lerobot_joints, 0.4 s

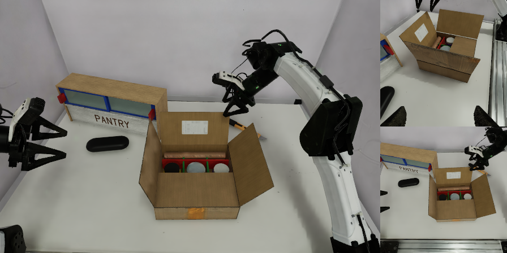R joints 19 137 147 -82 -35 -61, 446 -134 205, 3 63 -78, -100 6 0, 74. L joints 12 57 59 -75 64 70, 189 284 276, 32 -85 -42, -94 -35 1, 74. Camera -183 -18 678, 74 0 -67, 2 -100 2
{"right_j1.pos": 19.3, "right_j2.pos": 137.2, "right_j3.pos": 146.8, "right_j4.pos": -82.2, "right_j5.pos": -35.4, "right_j6.pos": -61.4, "right_grip.pos": 79, "left_j1.pos": 12.1, "left_j2.pos": 57.0, "left_j3.pos": 58.8, "left_j4.pos": -74.8, "left_j5.pos": 64.2, "left_j6.pos": 70.4, "left_grip.pos": 78}

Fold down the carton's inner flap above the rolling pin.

{"right_j1.pos": 19.8, "right_j2.pos": 137.0, "right_j3.pos": 145.6, "right_j4.pos": -80.8, "right_j5.pos": -35.9, "right_j6.pos": -61.4, "right_grip.pos": 79, "left_j1.pos": 12.1, "left_j2.pos": 57.0, "left_j3.pos": 58.8, "left_j4.pos": -74.8, "left_j5.pos": 64.2, "left_j6.pos": 70.4, "left_grip.pos": 79}
